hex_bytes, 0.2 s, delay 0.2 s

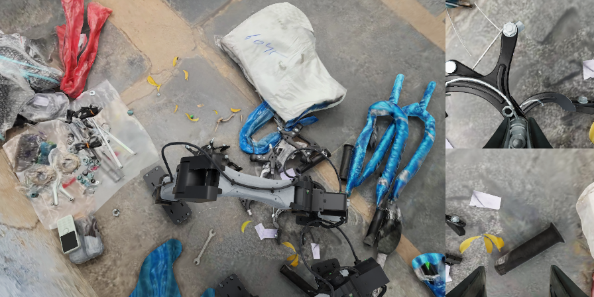R 277 911 -102, 16 99 5, 28 0 -96, 47. L 268 959 77, 37 93 -6, -15 0 -99, 14. Camera 1068, 0 96 27, 100 0 0

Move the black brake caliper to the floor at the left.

80080080080080080083375771F6FB84F81772FFFF
